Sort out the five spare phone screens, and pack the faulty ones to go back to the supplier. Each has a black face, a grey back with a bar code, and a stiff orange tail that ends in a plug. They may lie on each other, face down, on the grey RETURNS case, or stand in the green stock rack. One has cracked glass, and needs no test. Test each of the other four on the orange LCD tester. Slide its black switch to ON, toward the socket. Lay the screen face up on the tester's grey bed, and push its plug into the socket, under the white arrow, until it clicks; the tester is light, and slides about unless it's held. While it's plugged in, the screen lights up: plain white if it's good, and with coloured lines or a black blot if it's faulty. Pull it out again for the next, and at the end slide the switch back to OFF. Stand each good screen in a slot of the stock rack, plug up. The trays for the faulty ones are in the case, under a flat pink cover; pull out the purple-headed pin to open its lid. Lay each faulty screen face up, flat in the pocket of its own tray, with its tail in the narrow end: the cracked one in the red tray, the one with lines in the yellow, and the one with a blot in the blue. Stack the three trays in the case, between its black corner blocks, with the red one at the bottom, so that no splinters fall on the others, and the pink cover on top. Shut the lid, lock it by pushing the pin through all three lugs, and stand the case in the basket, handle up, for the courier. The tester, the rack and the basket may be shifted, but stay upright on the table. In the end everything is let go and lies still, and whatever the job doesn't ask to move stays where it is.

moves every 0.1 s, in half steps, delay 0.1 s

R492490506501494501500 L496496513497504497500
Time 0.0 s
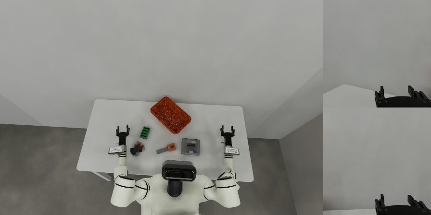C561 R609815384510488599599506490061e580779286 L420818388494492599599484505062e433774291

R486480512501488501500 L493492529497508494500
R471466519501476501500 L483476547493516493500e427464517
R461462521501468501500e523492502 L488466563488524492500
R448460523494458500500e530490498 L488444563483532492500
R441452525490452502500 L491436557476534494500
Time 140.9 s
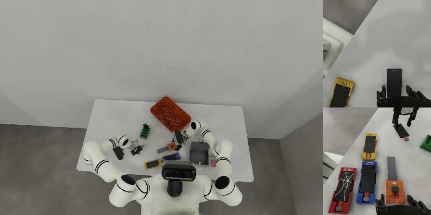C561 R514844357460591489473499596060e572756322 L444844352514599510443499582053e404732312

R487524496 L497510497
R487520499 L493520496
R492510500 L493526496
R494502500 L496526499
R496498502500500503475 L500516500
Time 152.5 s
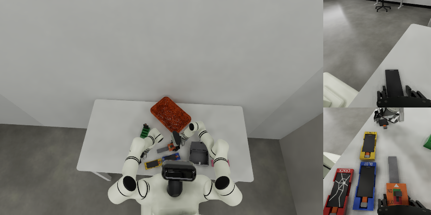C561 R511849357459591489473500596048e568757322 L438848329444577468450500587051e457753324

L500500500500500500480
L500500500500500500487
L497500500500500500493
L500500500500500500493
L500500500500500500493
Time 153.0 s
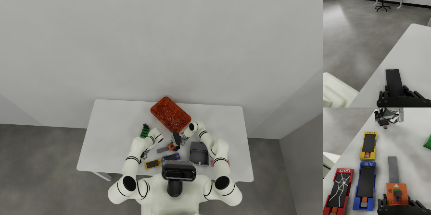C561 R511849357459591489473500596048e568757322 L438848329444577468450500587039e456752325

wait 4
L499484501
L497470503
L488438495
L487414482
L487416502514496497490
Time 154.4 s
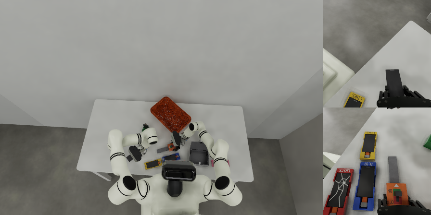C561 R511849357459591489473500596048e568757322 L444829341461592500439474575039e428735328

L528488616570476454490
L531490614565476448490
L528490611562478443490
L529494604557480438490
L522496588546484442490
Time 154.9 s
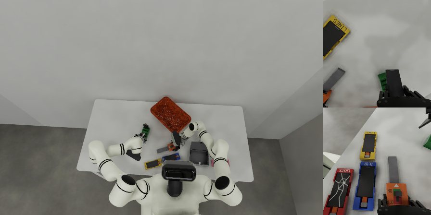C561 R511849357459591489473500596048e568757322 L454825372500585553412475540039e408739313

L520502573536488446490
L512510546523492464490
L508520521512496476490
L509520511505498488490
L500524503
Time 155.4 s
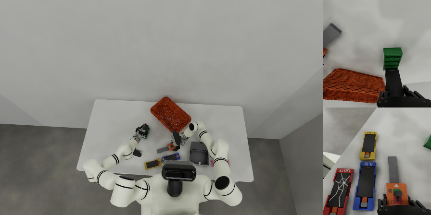C561 R511849357459591489473500596048e568757322 L458826387522565573404499529039e404753294

L501514501
L500504500
hold
hold
hold
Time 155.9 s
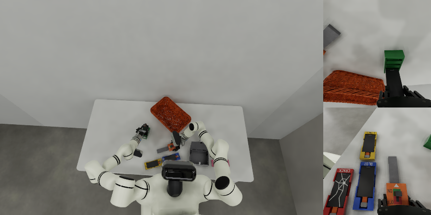C561 R511849357459591489473500596048e568757322 L459828387522565573404500529039e405755294

hold
L497504503
L497508503
L497510503
L499510501
L500510500
L500512500
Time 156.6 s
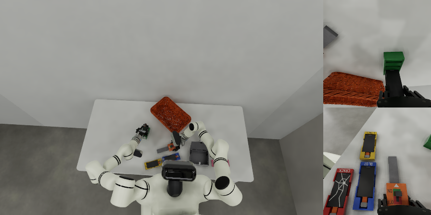C561 R511849357459591489473500596048e568757322 L459830387522565573404499529039e406756293

L500514500
L499516499
L500512500
L500510503
L500512503
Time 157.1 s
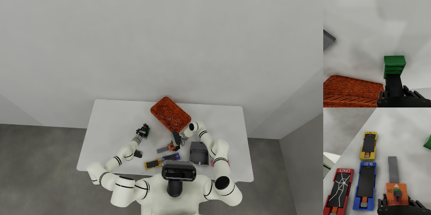C561 R511849357459591489473500596048e568757322 L458833387522565573404499529039e407758292

L500508503
hold
hold
hold
hold
R500500500500500500514 L500500500501498499516
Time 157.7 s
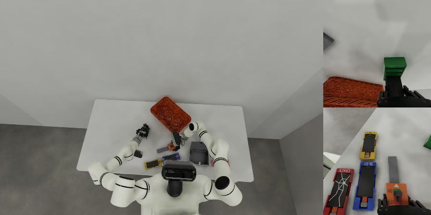C561 R511849357459591489473500596048e568757322 L458835387522565573404499529039e408759292

R500500500500500500513 L500500500501498499516
R500500500500500500511 L500502497500500500512
hold
hold
hold
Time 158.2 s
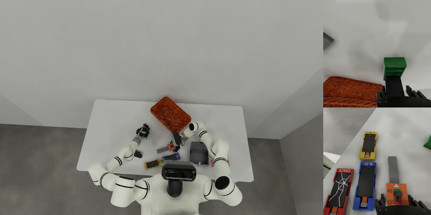C561 R511849357459591489473500596060e568757322 L458835387522564573404499529053e408759291

hold
L501500501
R499500501
R502484504 L495490490
R503466506 L492480479
R509458508 L488480475
R512458508 L486484476
R509438505 L491492486
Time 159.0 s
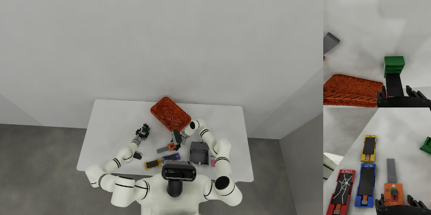C561 R512843358459591489473499596060e571755323 L458831384522564574404500529053e406758289

R506420503500504500500 L494500495
R507434501491526495492
R511456497481548488492
R508478497475564482494
R501492501474576481500
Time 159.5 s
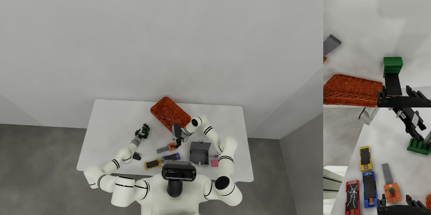C561 R514829358462592490500511599053e577751325 L457830383522564574404499529053e405757288

R501500501474580481500
R500500497474578481500
R499500499477580481500
R499500499478582482500
R501502496481574485500
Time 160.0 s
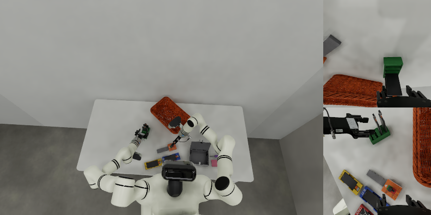C561 R514828358472596493572526564053e574750326 L457830383522564574404499529053e405757288

R501502496483568486500
R498524496490540490500
R497548497496516496500
R493550496499508499500
R491540497
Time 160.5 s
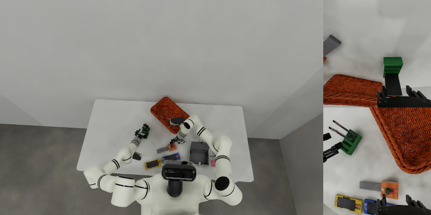C561 R514835358478597494594523527053e570752326 L457830383522564574404499529053e405757288

R490522499
R497508497
hold
hold
hold
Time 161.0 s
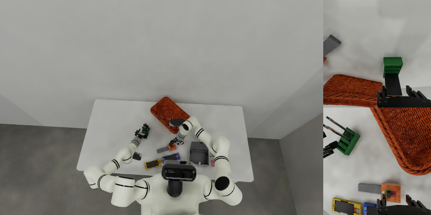C561 R513838358477597494594524526053e568753325 L457831383522564574404499529053e405757288

hold
R500510497
R498520496
R494524495
R493522496
R491520497
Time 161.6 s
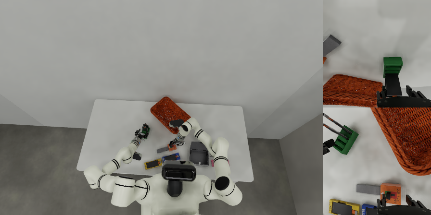C561 R513841358478597494594523526053e567755324 L457831383522564574404499529053e405757288

R493520499
R494512500
R494502500
R496498502500498500470
R497500500500498500470
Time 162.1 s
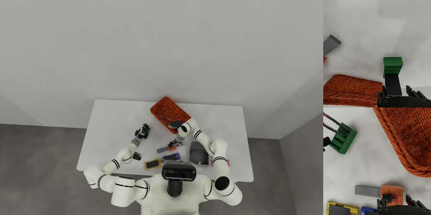C561 R512844358478597494594523526048e565756324 L457831383522564574404499529053e405757288

R497500500499498501481
R496500499499500501493
R497500500500500500493
R499500499500500500493
hold
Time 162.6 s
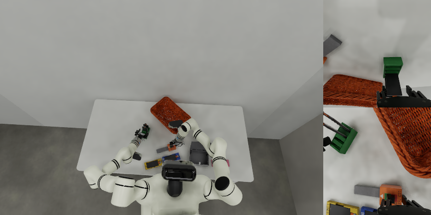C561 R512844358478597493594523526030e565755324 L457831383522564574404499529053e405757288

hold
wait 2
R500500500500500500514
R500500500500500500512
R500500500500500500509
hold
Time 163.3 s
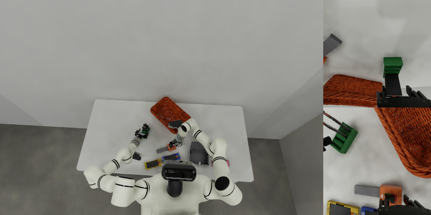C561 R512844358477597493593524527041e565755324 L457831383522564574404499529053e405757288

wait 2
R499500501
hold
R502482504
R506466505
R512462492
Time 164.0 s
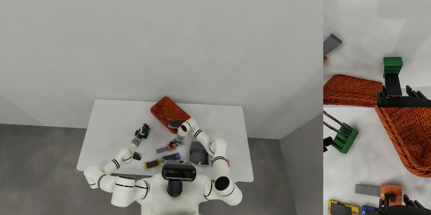C561 R512842358477597493593524527041e566755324 L457831383522564574404499529053e405757288

R518464478501498499500
R524482462508468497519
R525496455515442495519
R524500448517428491512
R524500448518420489500
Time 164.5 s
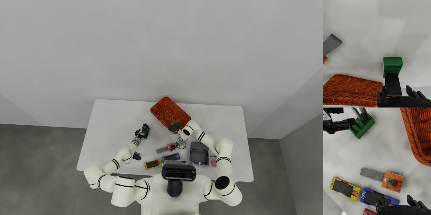C561 R516837349481598495582519554059e574754323 L457831383522564574404499529053e405757288

R522500447517418491500
R524500448514418491500
R524500451512418490500
R522498452511418488500
R520498453510420490500
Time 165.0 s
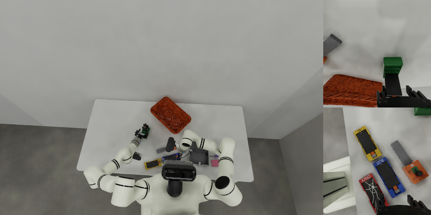C561 R521837335493600498521504598060e577753323 L457831383522564574404499529053e405757288

R518498454508424488500
R520518458505452491500
R514536464503476497500e505528480
R506540476500490500500e505532477
R500534489
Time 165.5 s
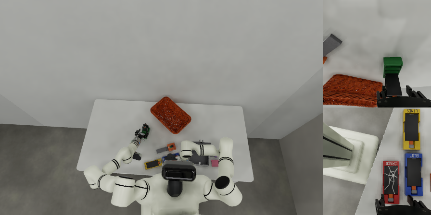C561 R525842324500600501475499597060e577754322 L457831383522564574404499529053e405757288

R497518500
R499506501
hold
hold
hold
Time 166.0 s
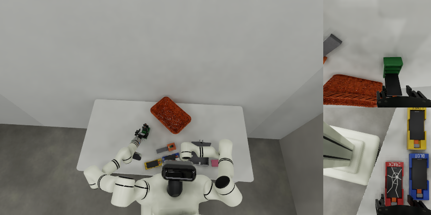C561 R525845323500600500475500597060e577756321 L457831383522564574404499529053e405757288

R500510500
R500520497
R500526497
R497524500
R499514501
R500504500
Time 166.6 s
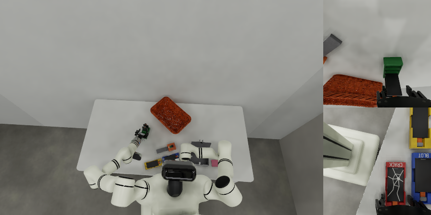C561 R525849323500600501475499597060e577758320 L457831383522564574404499529053e405757288

R500502500500498500479
R501500499500498500479
R501500499501500499486
R503500500501500499491
R500500500500500500491
